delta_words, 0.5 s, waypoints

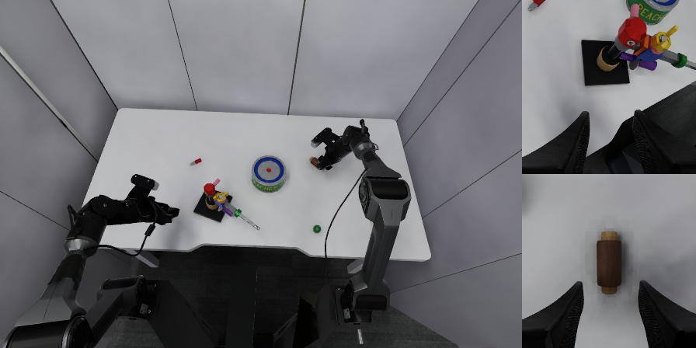R 257 884 557, -18 96 19, 71 0 70, 47. L -245 758 310, 45 82 36, 86 -29 -42, 36. Camera 936, 2 87 49, 100 -2 0

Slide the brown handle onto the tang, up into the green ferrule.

R left 5 down 33 away 4 tipnear 1 open 1 L right 0 close 1
